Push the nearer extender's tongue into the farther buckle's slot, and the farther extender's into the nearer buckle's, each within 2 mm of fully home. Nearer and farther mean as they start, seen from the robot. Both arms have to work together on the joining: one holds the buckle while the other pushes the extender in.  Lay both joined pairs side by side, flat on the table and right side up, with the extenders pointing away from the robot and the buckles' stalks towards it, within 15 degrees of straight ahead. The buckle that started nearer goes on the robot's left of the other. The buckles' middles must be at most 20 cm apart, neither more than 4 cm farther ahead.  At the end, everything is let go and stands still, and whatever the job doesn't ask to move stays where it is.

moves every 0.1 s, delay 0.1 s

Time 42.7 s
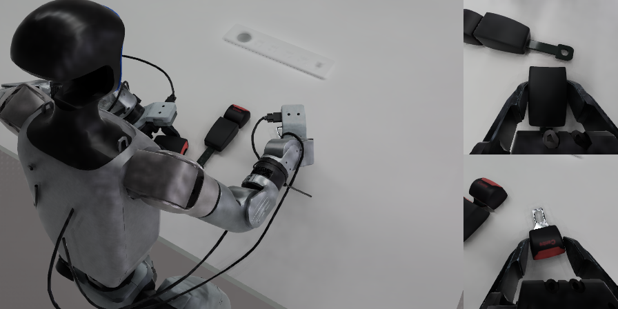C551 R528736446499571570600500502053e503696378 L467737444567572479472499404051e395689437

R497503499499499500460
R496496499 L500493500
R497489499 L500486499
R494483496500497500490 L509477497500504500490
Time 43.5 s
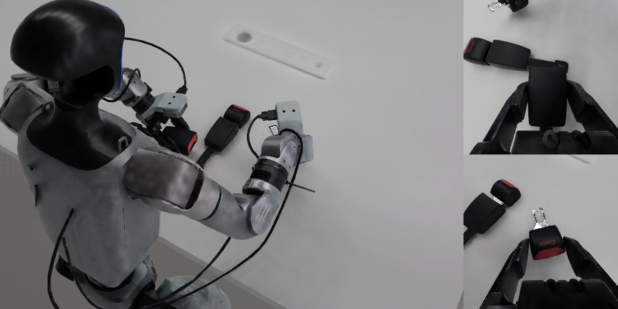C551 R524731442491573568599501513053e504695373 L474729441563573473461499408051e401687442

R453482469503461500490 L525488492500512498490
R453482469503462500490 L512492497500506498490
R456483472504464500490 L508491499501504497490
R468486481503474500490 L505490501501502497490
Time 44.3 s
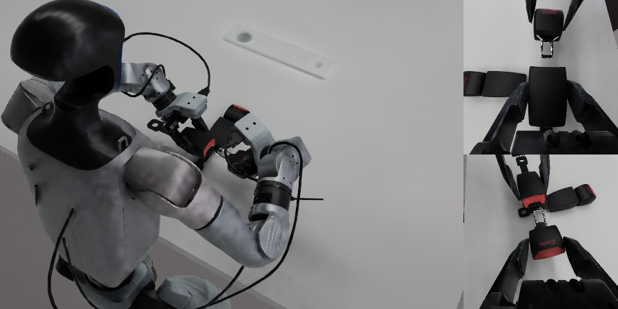C551 R501725426451571550572501569053e508693360 L482726438559572464449498414051e411686445

R502497500 L504494501
R502498500 L502496501
R502497500 L501498500
R503498500
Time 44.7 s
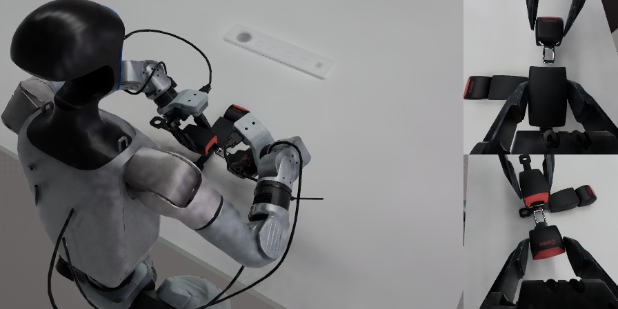C551 R501724426451571550572501570053e508693360 L483725438560571463448499414051e411686445

R503498500
R502499500
hold
hold
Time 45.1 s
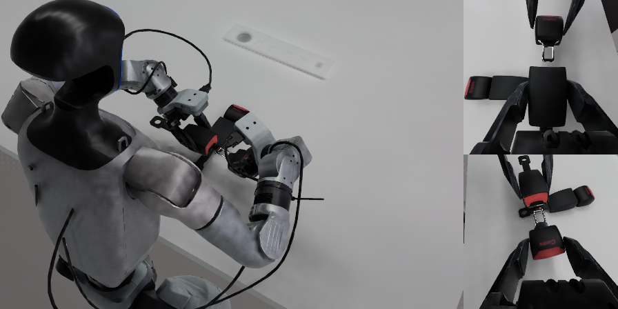C551 R502724426451571550572501569053e508693360 L483725438560571463448499414051e411686445

hold
R495499504501498500490
R491497509502496500490
R484497512502496500490
R481499513
R480501512
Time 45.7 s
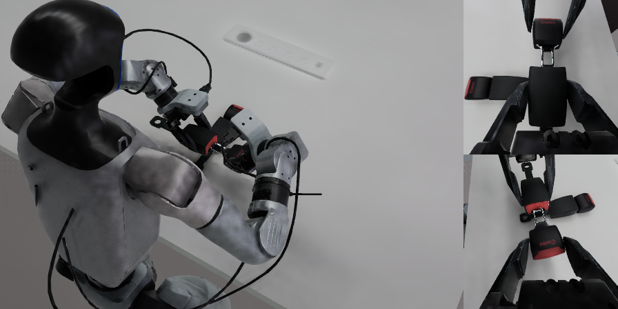C551 R499723428449570550570500571053e508693362 L483725439559572464448499414051e411686445

R478500514 L502499499
R477500513 L503499497
R477499512 L504498495
R480497509502496501490 L505496492498502497490
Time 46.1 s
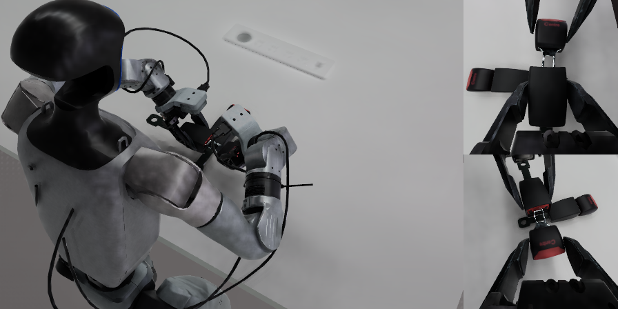C551 R496724431453572550573500569053e507694364 L481726441558574467451499413051e411685445

R482496507502495501490 L506495489498503496490
R492498503501497500460 L501499496
R495498503501498500460
R495498503501498500460
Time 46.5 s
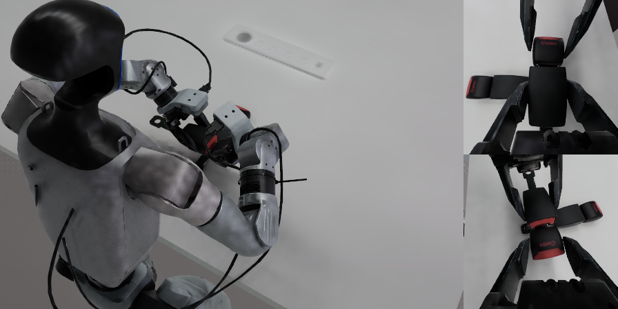C551 R492723433450571550571500571052e506695366 L483725439560572464448500414051e411686445

R495498503
R495498503
R496499502
R497499501
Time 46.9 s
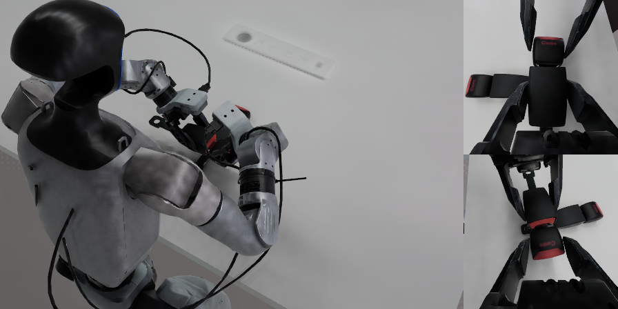C551 R491723433450571549570500571052e506695367 L482725439560572464449499414051e411686445

R498498501
R498498501
R498499501
R498499501
R498499501
R498499501
R498499501
R499499501
R499498501
R499499501 L501499498
R499499501501499500532 L501499498
R499499501501499500532
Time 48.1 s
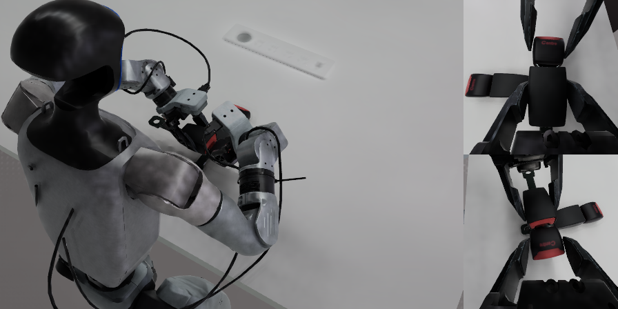C551 R491723433450571550570499571054e506695367 L482725439560572464449499414051e411686445

R500500499500500500526
R506505496497503500507 L496503506
R505504496497503500500 L497503506
R504503497 L498502504
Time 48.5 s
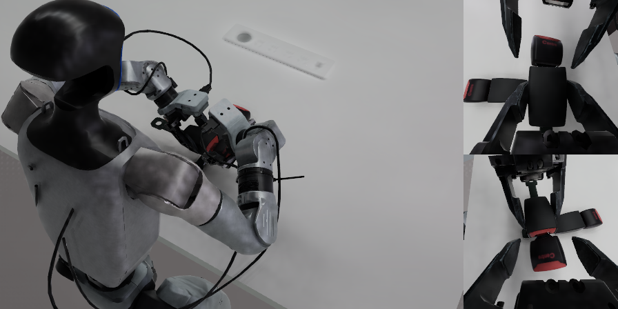C551 R490722434449570550569498573082e506695367 L483724437560570462448499415051e411686445

R503502498 L498502504
R506499496 L499501502
R509496493
R518492484 L499501504500497500490
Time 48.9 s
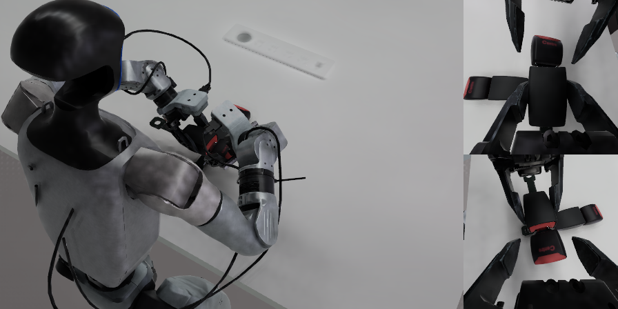C551 R491723433450571550570500571082e507695366 L483724438560571463449499414051e411686445

R524488478 L498501506500494500490
R531493475500507499500 L496501513500485500490
R534497478499515499500 L494499517500478500490
R527500485499515499500 L493498522499470499490
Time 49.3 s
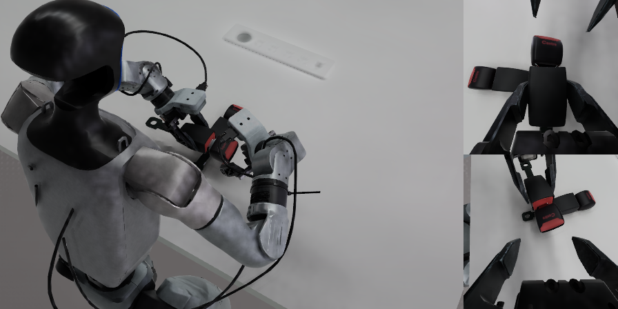C551 R500722425453572551574501568082e508692359 L481726442563572471459500409051e409687444

R521501491499512498500 L491497526499465499490
R511500496500506499500 L491497529499463498490
R506500498 L490496530500463499490
R503499499 L490497531500463499490
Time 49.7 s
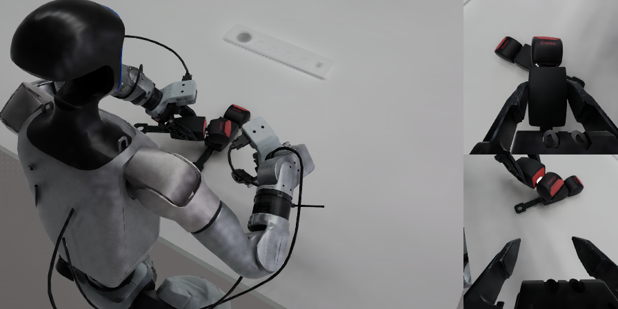C551 R506722421460573555581501558082e508692355 L478727451569572499500499400051e405691440

L488497532500462499490
L487499530500462499490
L486499532500462500490
L485501530500463501490
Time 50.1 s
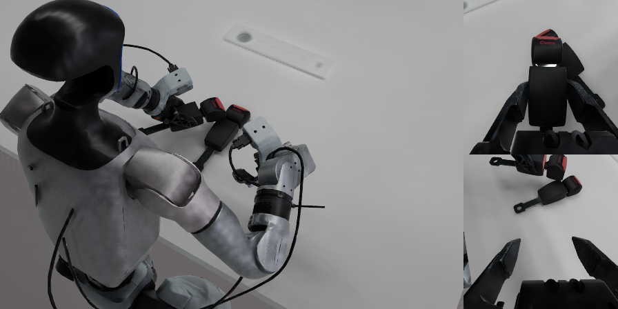C551 R507722421460573555582501558082e508692354 L475727462563572531545499411051e409700432

L485503529500463501490
L487507520500469501490
L490508516501474502490e515506488
L491511513502484502490e502502495
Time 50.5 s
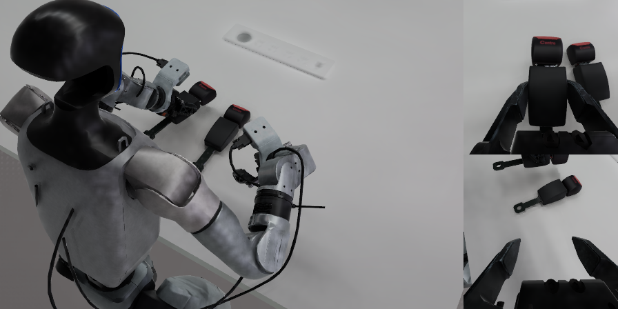C551 R507722421460573555582501558082e508692354 L471728471544572553578498438051e418705425

L498513508501492500490
L505518500
L505521499
L504518498
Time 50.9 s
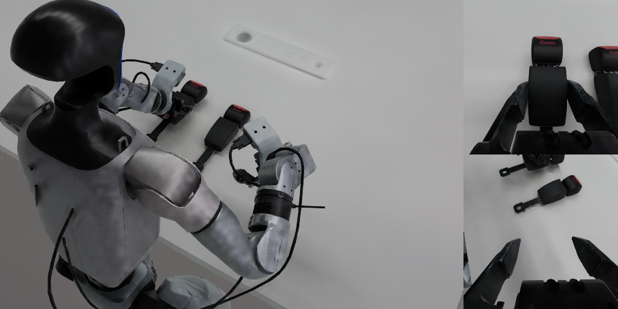C551 R507722421460573555582501558082e508692354 L467734475536573559586499449051e418706424

L506513496501503500490
L506506496501503500490
L505503495501503501490
L504503494500503502533
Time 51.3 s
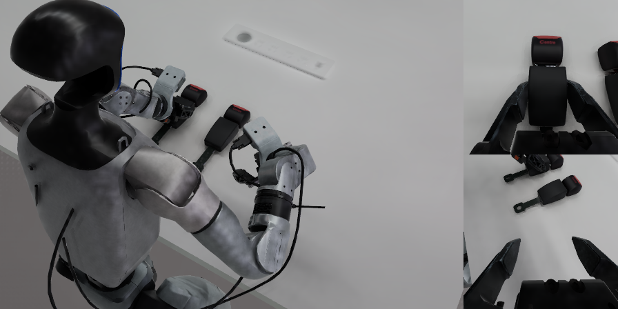C551 R507722421460573555582501558082e508692354 L468737476536572559586498450051e416706423

L504503494500503502533
L504503494500503502528
L505502494500504501508
L504501495500503501500
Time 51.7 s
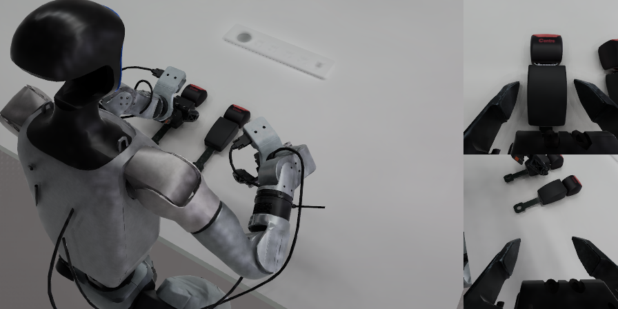C551 R507722421460573555582501558082e508692354 L468738476536572559586499449082e416706423

L503501496
L501500498
hold
hold
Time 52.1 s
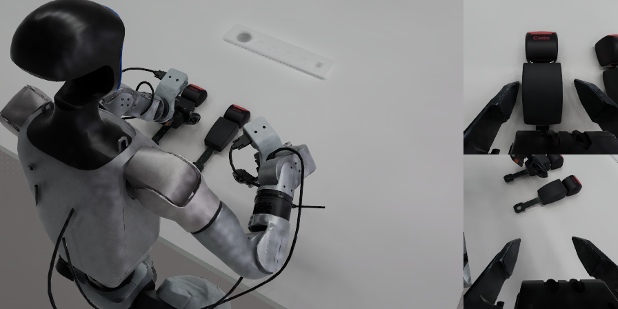C551 R507722421460573555582501558082e508692354 L469738474537573558585499447082e416706423

hold
hold
L500494500
L500488500
L495473498
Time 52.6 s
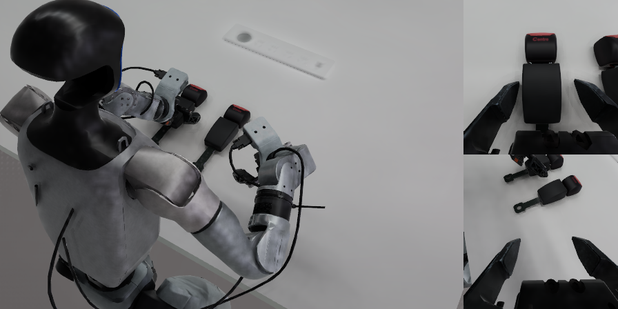C551 R507722421460573555582501558082e508692354 L469737474536572559585500447082e417706424

L491462495
L482458491
L475460488
L476471489
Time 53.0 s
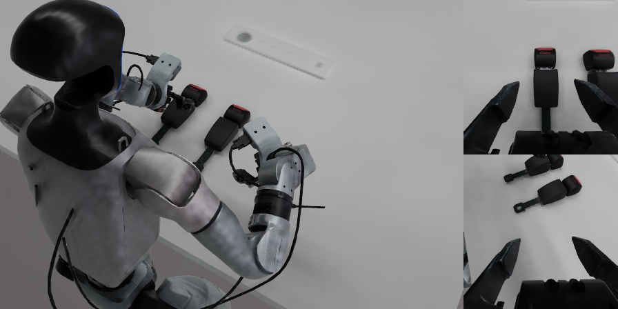C551 R507722421460573555582501558082e508692354 L464725473536572560585501448082e419706424

L486479490499503498500
L494489494
L501496495499502498500
L502500497
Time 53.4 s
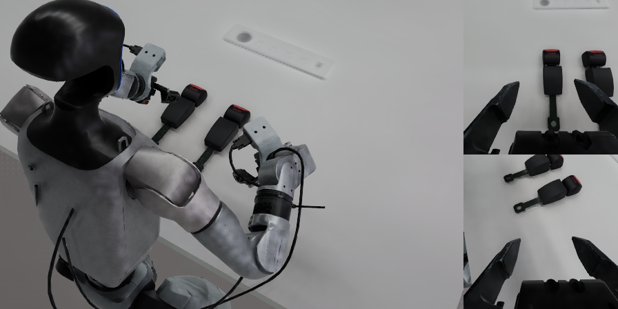C551 R507722421460573555582501558082e508692354 L459718471536571560585501447082e418705426

L501501498
L501502499
L501502498
L500502499
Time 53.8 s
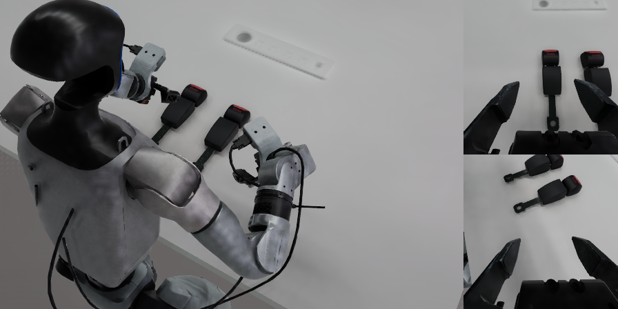C551 R507722421460573555582501558082e508692354 L459717471537571560585500447082e418705426

hold
hold
hold
hold
hold
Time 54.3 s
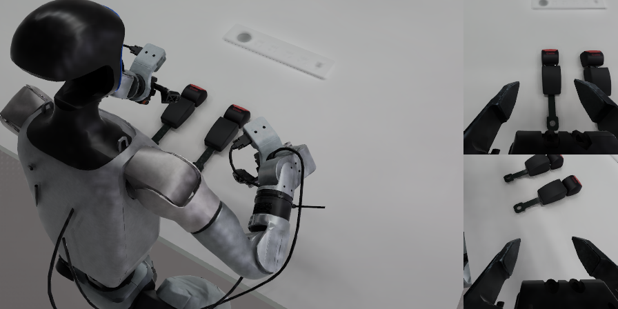C551 R507722421460573555582501558082e508692354 L459718471537571559585500447082e418705425

hold
hold
hold
hold
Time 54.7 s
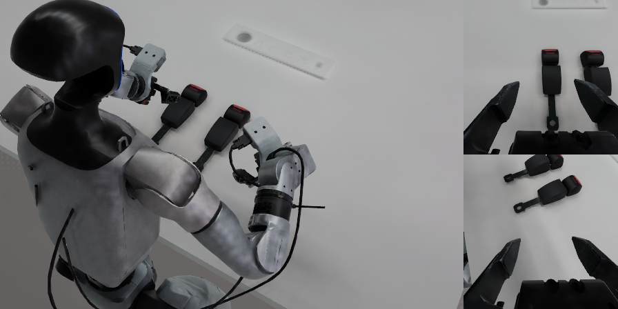C551 R507722421460573555582501558082e508692354 L459718471537571559585500447082e418705425

hold
hold
hold
hold
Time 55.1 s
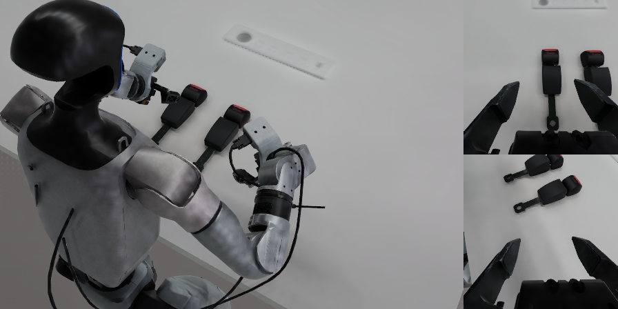C551 R507722421460573555582501558082e508692354 L459718471537571559585500447082e418705425

done
